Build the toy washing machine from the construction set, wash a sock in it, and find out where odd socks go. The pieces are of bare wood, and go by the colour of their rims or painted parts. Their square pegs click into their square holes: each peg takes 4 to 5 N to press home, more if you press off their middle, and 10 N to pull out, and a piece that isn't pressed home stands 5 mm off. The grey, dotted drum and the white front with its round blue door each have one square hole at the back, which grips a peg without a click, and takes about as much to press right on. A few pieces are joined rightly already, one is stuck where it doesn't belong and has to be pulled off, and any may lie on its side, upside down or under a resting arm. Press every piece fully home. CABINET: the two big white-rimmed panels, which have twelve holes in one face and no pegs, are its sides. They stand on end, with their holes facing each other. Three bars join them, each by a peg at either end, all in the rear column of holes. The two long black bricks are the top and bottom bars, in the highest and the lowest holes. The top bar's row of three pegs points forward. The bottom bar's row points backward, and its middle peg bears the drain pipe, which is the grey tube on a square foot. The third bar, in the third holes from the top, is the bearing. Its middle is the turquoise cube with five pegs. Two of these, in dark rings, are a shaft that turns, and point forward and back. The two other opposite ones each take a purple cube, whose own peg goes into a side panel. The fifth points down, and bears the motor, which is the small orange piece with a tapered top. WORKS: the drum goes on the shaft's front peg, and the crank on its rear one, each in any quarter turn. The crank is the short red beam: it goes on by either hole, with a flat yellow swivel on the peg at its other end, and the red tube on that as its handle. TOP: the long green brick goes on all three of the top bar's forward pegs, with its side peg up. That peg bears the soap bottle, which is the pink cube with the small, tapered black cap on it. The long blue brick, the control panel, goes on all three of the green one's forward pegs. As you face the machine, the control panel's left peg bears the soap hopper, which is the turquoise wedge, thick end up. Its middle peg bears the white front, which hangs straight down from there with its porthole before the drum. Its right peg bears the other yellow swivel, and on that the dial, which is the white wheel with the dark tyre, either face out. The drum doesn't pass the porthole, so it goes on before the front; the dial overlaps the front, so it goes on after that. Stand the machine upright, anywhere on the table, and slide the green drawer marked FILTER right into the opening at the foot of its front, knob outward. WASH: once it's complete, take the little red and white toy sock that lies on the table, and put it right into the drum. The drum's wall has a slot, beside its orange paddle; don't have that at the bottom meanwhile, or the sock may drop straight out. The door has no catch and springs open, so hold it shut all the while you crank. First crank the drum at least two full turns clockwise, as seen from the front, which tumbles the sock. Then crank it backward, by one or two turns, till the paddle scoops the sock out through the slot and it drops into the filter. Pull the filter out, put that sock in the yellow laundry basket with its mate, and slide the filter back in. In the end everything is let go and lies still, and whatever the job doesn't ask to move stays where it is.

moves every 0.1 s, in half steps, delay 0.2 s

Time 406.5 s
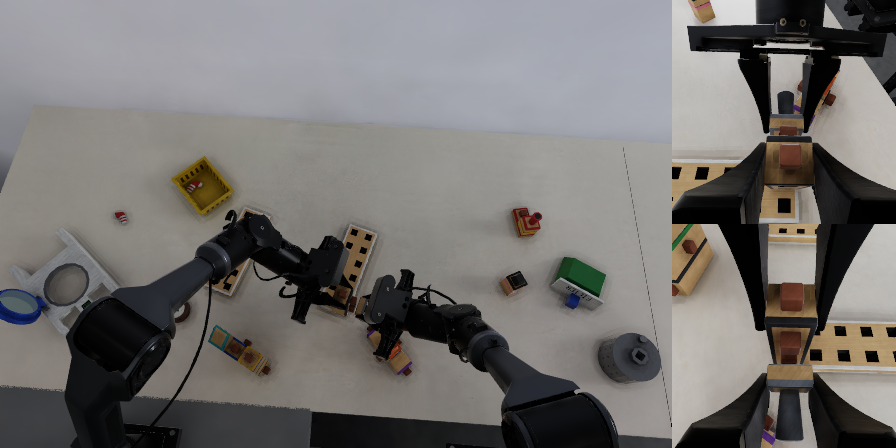C568 R511727300434571525535499594031 L503719302567570474465500406031

R500506500
R500506500
R500506500
R500506500
R500506500
R500506500
R500506500
R500506500
R500504500
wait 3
R500504497
